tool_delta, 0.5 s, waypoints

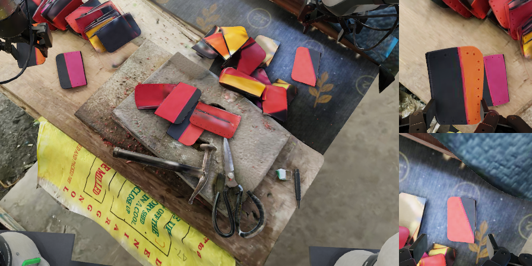R 335 753 565, 0 100 0, 97 0 -25, 84. L -384 774 504, 0 100 0, 99 0 10, 65. Camera 876, 3 93 37, 100 -4 0

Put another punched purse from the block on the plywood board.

R500500500500500500501 L534472552500498504480
